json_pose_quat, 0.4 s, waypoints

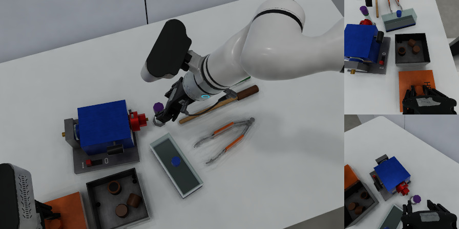R 436 -19 99, 27 32 -91, 75 -66 -1, 40. L 281 257 48, 1 -31 -95, -100 -1 0, 20. Camera 170 53 679, 38 -12 -92, -30 -95 0
{"right": {"position": [0.436, -0.019, 0.099], "rotation": [0.093, -0.889, -0.403, -0.197], "gripper": 0.040}, "left": {"position": [0.281, 0.257, 0.048], "rotation": [0.110, 0.702, -0.694, 0.114], "gripper": 0.020}}

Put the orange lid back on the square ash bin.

{"right": {"position": [0.417, -0.090, 0.143], "rotation": [0.090, -0.889, -0.403, -0.197]}, "left": {"position": [0.284, 0.224, 0.105], "rotation": [0.110, 0.700, -0.697, 0.113], "gripper": 0.010}}
